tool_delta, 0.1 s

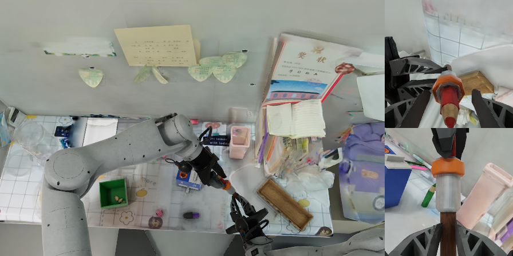R 133 1122 252, -29 26 92, 80 -47 38, 15. L 89 1073 286, 60 70 -39, 6 44 90, 48. Camera 1227, -1 91 41, 100 1 0

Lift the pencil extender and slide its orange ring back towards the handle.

R500500500500500500485 L500500504500500500501
